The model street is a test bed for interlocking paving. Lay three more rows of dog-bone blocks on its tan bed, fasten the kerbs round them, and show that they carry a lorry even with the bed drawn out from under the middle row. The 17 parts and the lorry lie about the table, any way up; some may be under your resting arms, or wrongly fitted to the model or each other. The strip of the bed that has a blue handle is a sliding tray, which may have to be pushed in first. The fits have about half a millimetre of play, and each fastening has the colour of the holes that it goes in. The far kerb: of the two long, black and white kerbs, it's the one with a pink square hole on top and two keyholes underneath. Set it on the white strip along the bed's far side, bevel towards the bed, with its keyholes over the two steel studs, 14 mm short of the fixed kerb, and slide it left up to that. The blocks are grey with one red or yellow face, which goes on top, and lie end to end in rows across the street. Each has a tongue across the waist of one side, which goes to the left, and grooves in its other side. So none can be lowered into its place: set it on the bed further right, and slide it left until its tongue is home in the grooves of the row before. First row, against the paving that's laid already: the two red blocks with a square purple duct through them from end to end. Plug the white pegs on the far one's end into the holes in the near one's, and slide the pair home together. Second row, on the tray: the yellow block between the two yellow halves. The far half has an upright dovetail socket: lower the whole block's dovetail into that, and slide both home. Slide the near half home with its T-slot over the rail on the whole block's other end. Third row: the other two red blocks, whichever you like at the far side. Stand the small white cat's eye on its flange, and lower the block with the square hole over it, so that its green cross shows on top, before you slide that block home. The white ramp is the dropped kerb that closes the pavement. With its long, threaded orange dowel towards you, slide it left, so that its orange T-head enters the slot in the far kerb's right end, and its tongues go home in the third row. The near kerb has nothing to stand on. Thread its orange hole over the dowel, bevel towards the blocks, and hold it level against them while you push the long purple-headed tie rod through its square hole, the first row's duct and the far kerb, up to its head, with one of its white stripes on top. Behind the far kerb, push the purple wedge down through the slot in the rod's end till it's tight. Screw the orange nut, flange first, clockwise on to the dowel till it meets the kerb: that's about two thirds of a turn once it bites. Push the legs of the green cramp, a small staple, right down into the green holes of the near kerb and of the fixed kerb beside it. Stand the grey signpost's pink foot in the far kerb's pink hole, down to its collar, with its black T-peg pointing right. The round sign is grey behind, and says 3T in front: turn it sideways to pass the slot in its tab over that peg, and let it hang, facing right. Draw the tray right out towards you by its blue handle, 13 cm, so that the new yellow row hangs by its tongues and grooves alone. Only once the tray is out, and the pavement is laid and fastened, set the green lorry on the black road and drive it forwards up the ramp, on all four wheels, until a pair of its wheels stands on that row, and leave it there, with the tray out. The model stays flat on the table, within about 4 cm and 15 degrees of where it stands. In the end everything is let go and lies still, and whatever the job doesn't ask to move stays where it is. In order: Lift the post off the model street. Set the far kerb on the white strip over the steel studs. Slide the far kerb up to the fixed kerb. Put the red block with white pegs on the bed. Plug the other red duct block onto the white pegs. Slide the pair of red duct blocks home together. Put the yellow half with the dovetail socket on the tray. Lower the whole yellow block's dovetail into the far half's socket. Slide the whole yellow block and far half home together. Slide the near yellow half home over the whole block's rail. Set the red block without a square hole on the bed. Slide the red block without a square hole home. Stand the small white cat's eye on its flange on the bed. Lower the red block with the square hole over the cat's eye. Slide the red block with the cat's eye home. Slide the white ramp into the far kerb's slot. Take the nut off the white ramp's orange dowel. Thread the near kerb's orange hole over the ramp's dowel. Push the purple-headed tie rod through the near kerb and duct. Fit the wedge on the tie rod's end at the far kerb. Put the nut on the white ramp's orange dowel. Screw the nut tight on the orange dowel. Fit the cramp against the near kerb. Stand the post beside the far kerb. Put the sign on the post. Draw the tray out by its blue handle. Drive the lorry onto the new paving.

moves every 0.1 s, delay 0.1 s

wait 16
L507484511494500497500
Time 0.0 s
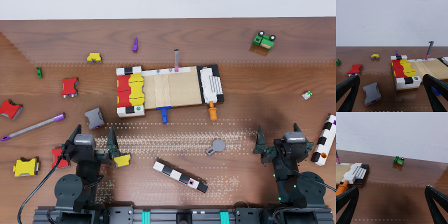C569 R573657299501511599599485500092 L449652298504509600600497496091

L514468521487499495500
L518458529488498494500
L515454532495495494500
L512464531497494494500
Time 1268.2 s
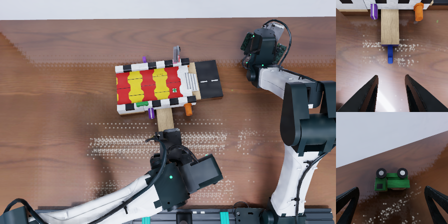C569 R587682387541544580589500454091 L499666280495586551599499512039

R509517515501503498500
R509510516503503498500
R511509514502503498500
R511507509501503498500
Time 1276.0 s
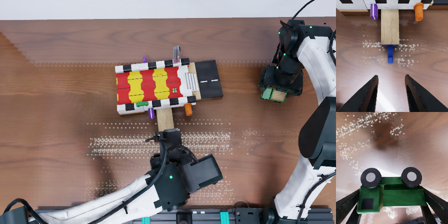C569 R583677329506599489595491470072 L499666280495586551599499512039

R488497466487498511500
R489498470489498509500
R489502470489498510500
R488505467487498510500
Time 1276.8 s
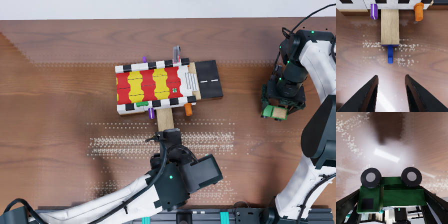C569 R581677314496594466597495475072 L499666280495586551599499512039

R490505477491500507500
R491506478491500507500
R491505480492500506500
R491505481492500506500
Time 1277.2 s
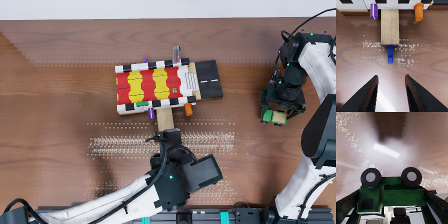C569 R580678310494592461597496477072 L499666280495586551599499512039

R491504481492501506500
R491504480492501506500
R492504483493501505500
R492503486494501505500
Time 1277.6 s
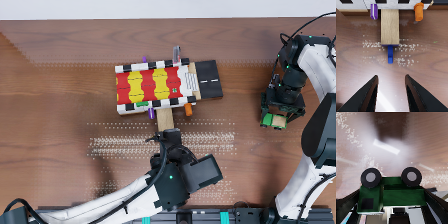C569 R580678307493590456597497478072 L499666280495586551599499512039

R492502488495501505500
R492502489496501504500
R492502490496502504500
R492502490496502504500
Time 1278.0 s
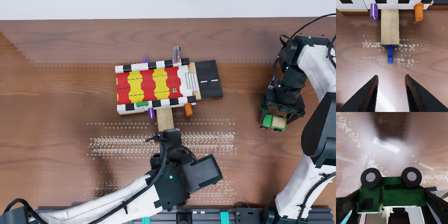C569 R580679306492589455598497478072 L499666280495586551599499512039

R492502490496502504500
R493501490497502504500
R493501490497502504500
R494500492497501503500
R495500493498501503500
R495500493498501503500
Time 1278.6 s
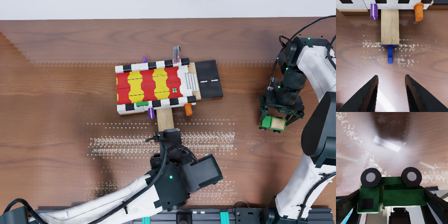C569 R579679305491588454597498477072 L499666280495586551599499512039

R495500494498501502500
R495500494498501502500
R495500494
R495500494
R495500494
R495500494
R496499495
R497499497
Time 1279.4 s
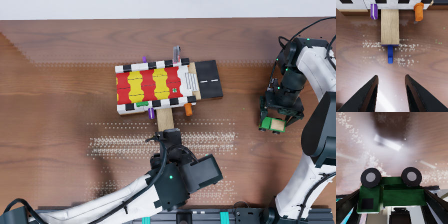C569 R579679304490587452597499477072 L499666280495586551599499512039

R498499498
R498499499
R499499499
hold
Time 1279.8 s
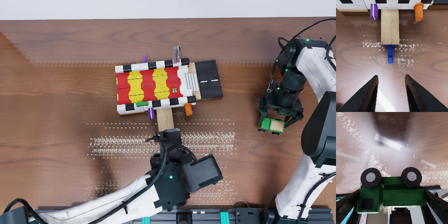C569 R578679304489587452597500477072 L499666280495586551599499512039

hold
R499498500
R499498500
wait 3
R499506500501500500509
R499514500
R499520501
R500521501
R500516501
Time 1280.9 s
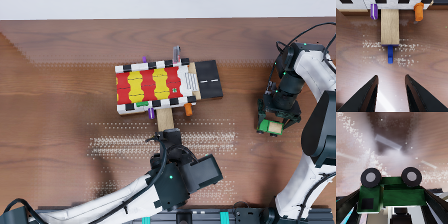C569 R578683303489587453597500477072 L499666280495586551599499512039

R500516500
R499518501
R499518501
R499516500
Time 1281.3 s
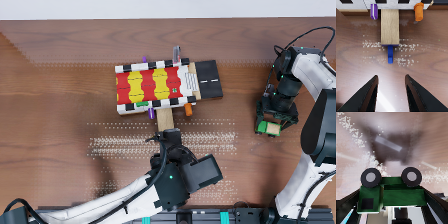C569 R578687304489588453597500476072 L499666280495586551599499512039

R500514500
R500511501
R500510502
R501510504
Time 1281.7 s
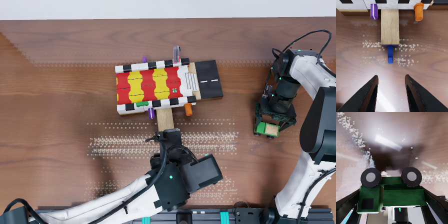C569 R578690304489587453597500476072 L499666280495586551599499512039

R502511505
R502511507
R502508507
R502507507
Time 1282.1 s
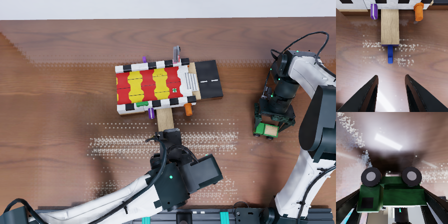C569 R578691303488587451597500476072 L499666280495586551599499512039

R502507507
R502507507
R502507507
R501506506
R501503504
R502502503
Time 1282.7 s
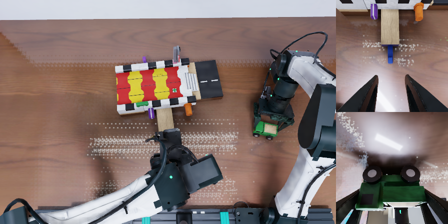C569 R578692304488587452597500476072 L499666280495586551599499512039

R502502503
R502503504
R501502504
R501502503
R501502503
R502502503
R502502503
R501502503
R501502503
R501502503
R502502503
R502502503
R501502503
R501502503
R500501502500500500490
R500501501
R500501502501500500520
R500501502501500500520
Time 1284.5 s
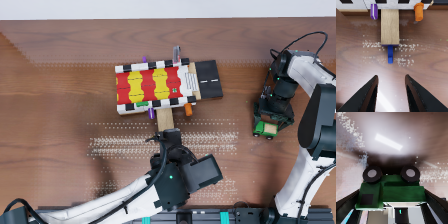C569 R578693305488587452597500476075 L499666280495586551599499512039

R500500500500500500513
hold
R500498500
R500498500
R500498500
R500498500
R500497500
R500498500
R500498500
R500498500
R500498500
R500498500
R500498500
R500498500
R500498500
R500498500
R500498500
R500498500
R500498500
R501484503505499498500
R501470506510499497500
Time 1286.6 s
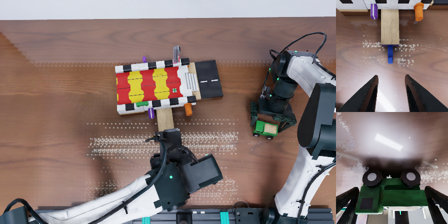C569 R578693305488587451597500476090 L499666280495586551599499512040

R502457510515499496500
R502449511518500496500
R502450511518499496500
R502452511517499496500
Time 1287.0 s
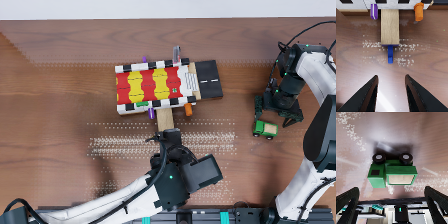C569 R578682307490592463597502476090 L499666280495586551599499512040

R503465507514493501500
R503477503512488506500
R502488499509482511500
R502494497508479514500
